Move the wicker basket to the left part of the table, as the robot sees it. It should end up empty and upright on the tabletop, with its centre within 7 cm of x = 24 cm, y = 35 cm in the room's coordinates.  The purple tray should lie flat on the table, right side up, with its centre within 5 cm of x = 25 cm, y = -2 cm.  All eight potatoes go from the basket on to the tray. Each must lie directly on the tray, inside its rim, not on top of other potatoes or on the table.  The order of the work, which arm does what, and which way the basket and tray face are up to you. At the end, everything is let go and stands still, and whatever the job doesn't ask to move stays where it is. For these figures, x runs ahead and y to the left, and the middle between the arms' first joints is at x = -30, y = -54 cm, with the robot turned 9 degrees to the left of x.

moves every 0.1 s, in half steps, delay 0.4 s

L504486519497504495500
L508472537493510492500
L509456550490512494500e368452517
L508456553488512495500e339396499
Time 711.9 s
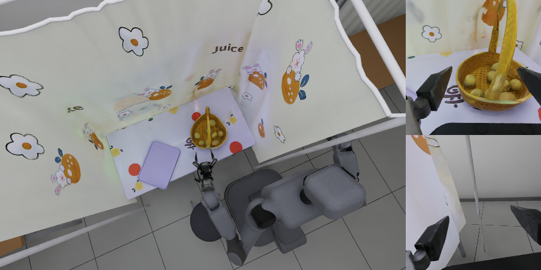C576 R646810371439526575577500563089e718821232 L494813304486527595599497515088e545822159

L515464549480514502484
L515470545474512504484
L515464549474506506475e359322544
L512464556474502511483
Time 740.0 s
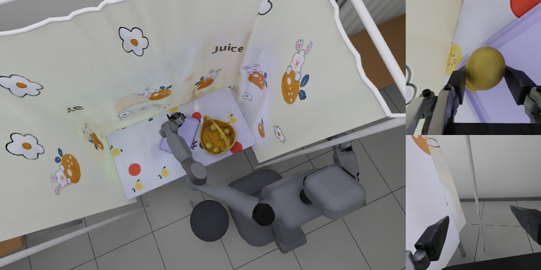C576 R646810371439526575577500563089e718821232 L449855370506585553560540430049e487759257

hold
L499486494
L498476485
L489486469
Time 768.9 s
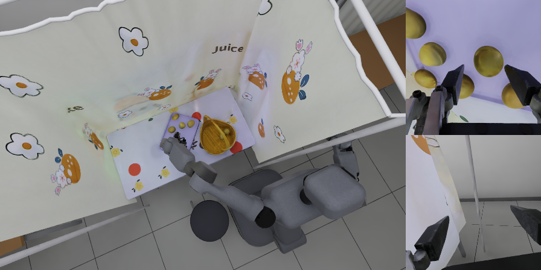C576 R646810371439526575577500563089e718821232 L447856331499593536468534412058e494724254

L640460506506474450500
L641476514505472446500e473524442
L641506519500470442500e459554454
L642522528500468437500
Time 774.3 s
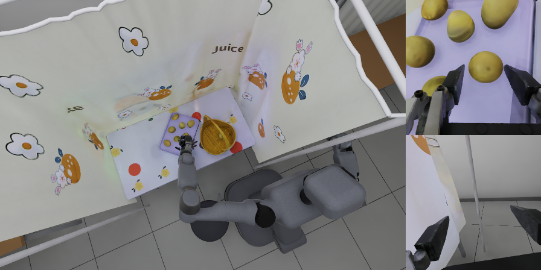C576 R646810371439526575577500563089e718821232 L462863339491571570597523490056e480744223

hold
L504484484
L507466468501500497500
L528448472503500489500
L547436486504502484500
L579420493504510479509
L602410488502516476509
L625438491502524476510
L638472493501528478505e502508480
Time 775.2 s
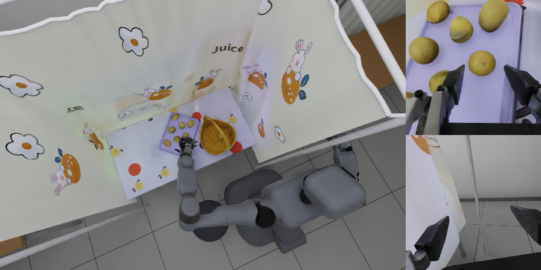C576 R646810371439526575577500563089e718821232 L465855334494571571598519489056e480742214

L642516488496530481500e495508512
L644538489495528484500
L635550488495526487500
L626554489495522487500
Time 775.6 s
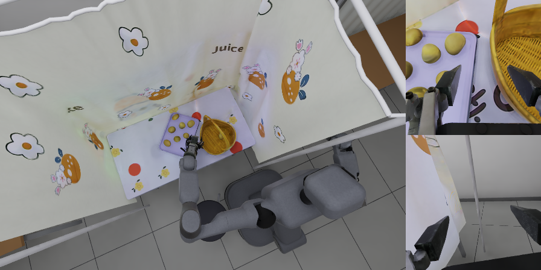C576 R646810371439526575577500563089e718821232 L486841333515569571597503476066e481741204

L594544494497518490500
L570536493498514492500
L536518498497506495500
L511508498
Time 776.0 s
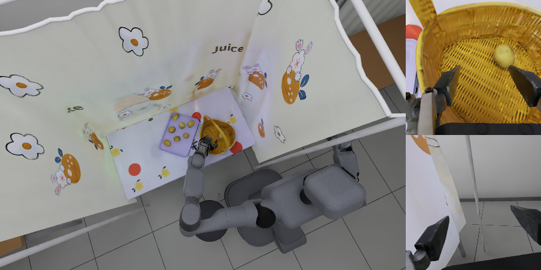C576 R646810371439526575577500563089e718821232 L512848331535568564591493458067e480741211

hold
hold
hold
L508524518501500502500
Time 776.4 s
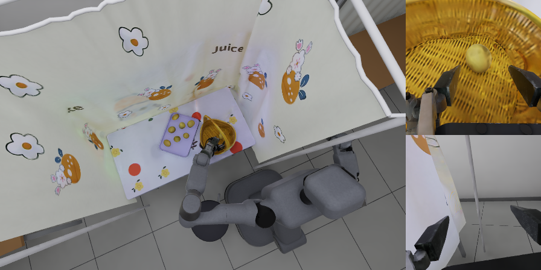C576 R646810371439526575577500563089e718821232 L524853331543567560587488452067e480742219

L517546541504498502500
L523552542
L521548536
L510524522500500500460
L501504506500500500460
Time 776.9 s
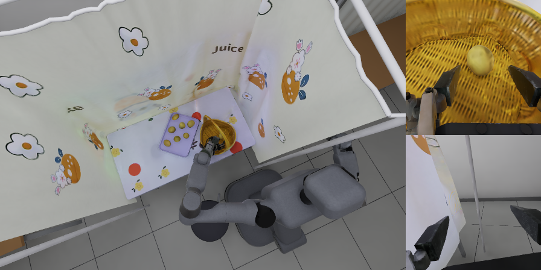C576 R646810371439526575577500563089e718821232 L525856334542567561587489452067e480743223

L496498500500500500460
L497498499500500500460
L497498502501498502460
L498498501501498502460
